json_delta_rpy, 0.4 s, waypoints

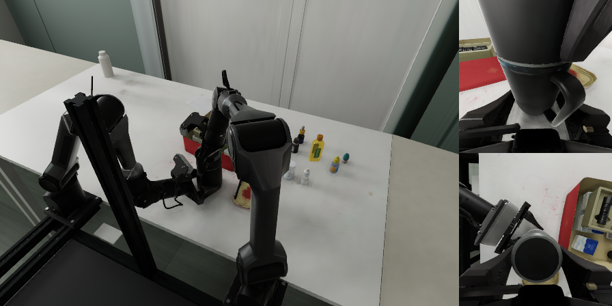R 253 -31 124, -1 26 -96, 100 5 0, 79. L 242 -25 25, 81 -47 -35, -50 -87 0, 79. Camera -285 -358 703, 67 32 -67, 43 -90 0

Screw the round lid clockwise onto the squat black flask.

{"right": {"position": {"x": -1.1, "y": -0.8, "z": -1.0}, "rotation": {"roll": -0.4, "pitch": 0.4, "yaw": -30.2}, "grip": 0.60}, "left": {"position": {"x": 0.0, "y": 0.2, "z": 0.1}, "rotation": {"roll": 0.1, "pitch": 0.0, "yaw": -0.1}, "grip": 0.65}}
